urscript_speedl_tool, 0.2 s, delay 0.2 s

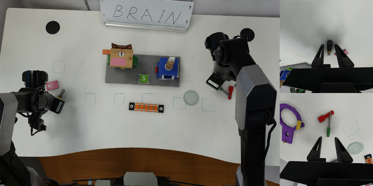R 298 904 196, 20 97 -16, -64 1 -77, 44. L -319 937 128, 7 99 15, -91 0 42, 38. Camera 951, 0 99 17, 100 0 0

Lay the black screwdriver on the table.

speedl(in_tool([0.000, 0.000, 0.000, 0.00, 0.00, 0.00]), a=5) # right
rq_move(137) # right
speedl(in_tool([0.000, 0.000, 0.000, 0.00, 0.00, 0.00]), a=5) # left
rq_move(255) # left
